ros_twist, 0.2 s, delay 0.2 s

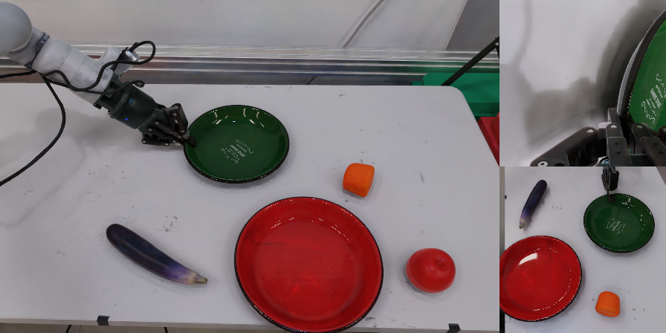R 569 201 22, 32 -63 -71, 33 -63 71, 8. Camera 141 -191 627, 55 31 -77, 48 -88 -1

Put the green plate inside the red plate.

twist: {linear: {x: -0.006, y: -0.013, z: 0.176}, angular: {x: 0.01, y: 0.00, z: -0.02}}
gripper: {position: 0.000}
